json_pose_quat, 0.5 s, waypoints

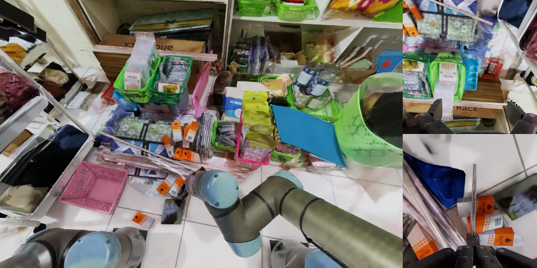R 239 82 120, 26 35 -90, -80 60 0, 2. L 440 441 551, 55 0 -84, -1 100 0, 87. Camera 77 0 750, 51 6 -86, 7 -100 -3
{"right": {"position": [0.239, 0.082, 0.120], "rotation": [0.201, -0.433, 0.873, 0.102], "gripper": 0.002}, "left": {"position": [0.440, 0.441, 0.551], "rotation": [0.286, -0.003, 0.958, 0.001], "gripper": 0.087}}

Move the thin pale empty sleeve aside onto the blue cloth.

{"right": {"position": [0.189, -0.076, 0.088], "rotation": [0.086, -0.542, 0.835, 0.017], "gripper": 0.001}}
